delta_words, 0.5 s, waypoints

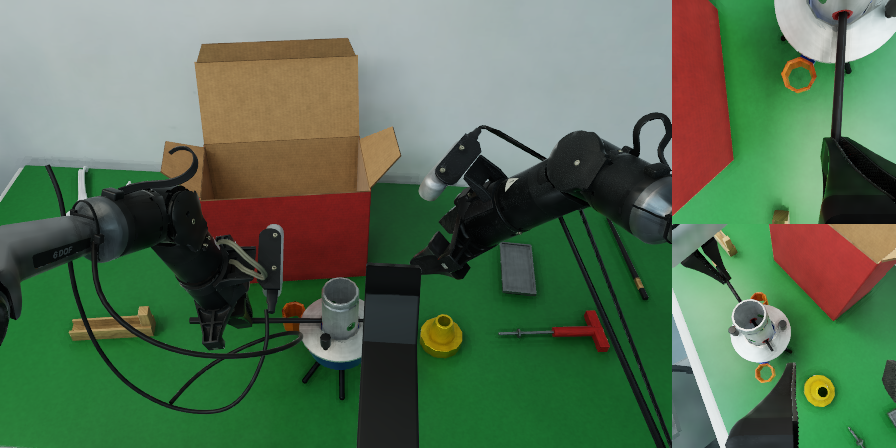R 122 540 514, -52 79 33, 54 0 84, 72. L -119 642 478, 26 95 15, 0 15 -99, 6. Camera 752, 0 70 71, 100 0 0

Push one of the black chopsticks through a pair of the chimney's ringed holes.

R tipaway 0 open 1 L right 44 away 1 tipnear 1 close 6
